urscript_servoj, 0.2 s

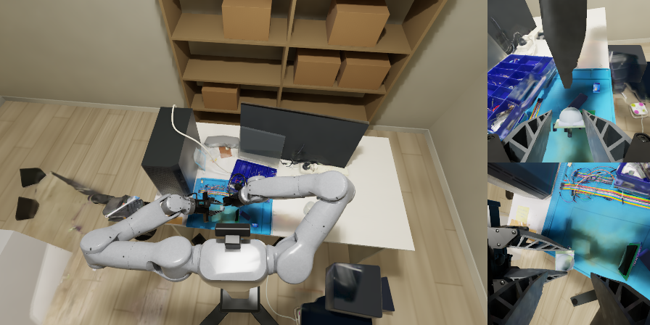R joints 38 -57 -44 -127 175 13 -21, 291 45 188, 6 53 -85, 22 -83 -51, 44. L joints 21 -4 9 -127 -43 0 -30, 293 82 152, 19 -82 -54, -98 -11 -18, 31. Camera -170 -42 1329, 52 1 -85, 1 -100 -1
servoj([0.6568, -0.9956, -0.7644, -2.2193, 3.0599, 0.2250, -0.3707]) # right
rq_move(120) # right
servoj([0.3580, -0.0704, 0.1484, -2.2183, -0.7571, 0.0048, -0.5227]) # left
rq_move(158) # left

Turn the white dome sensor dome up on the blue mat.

servoj([0.6200, -0.9839, -0.7299, -2.2203, 3.0611, 0.2058, -0.3945]) # right
rq_move(118) # right
servoj([0.3836, -0.0663, 0.1701, -2.2073, -0.7679, -0.0371, -0.4916]) # left
rq_move(255) # left
